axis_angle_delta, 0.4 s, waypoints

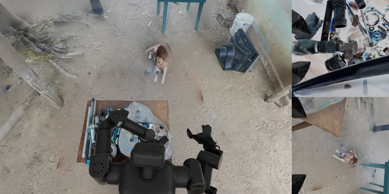R 373 -336 233, 78 23 -58, 27 -96 -1, 105. L 191 -6 82, -3 16 -99, -75 -66 -9, 53. Camera -86 -3 1465, 50 3 -87, 4 -100 -1

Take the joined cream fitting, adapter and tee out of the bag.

left position: -0.2 1.0 -4.0; rotation: 0.70 0.58 0.42 0.4; gripper: 5.4
